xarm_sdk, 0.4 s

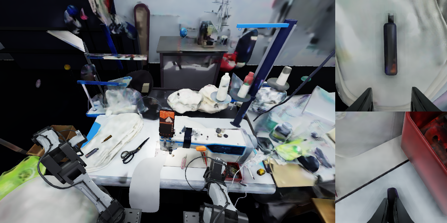R 234 -294 14, 55 -31 -78, -50 -87 0, 8. L 289 504 97, 26 -22 -94, -64 -77 1, 38. Camera -120 -37 882, 70 4 -71, 5 -100 0
right.set_servo_cartesian([233.9, -293.6, 13.8, -179.8, -38.8, -29.8])
right.set_gripper_position(66)
left.set_servo_cartesian([288.8, 504.0, 97.3, 179.7, -20.0, -39.9])
left.set_gripper_position(325)

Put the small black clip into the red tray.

right.set_servo_cartesian([197.1, -282.0, 42.7, -181.1, -31.6, -23.5])
right.set_gripper_position(37)
left.set_servo_cartesian([289.0, 504.3, 95.3, 179.5, -20.0, -39.8])
left.set_gripper_position(332)
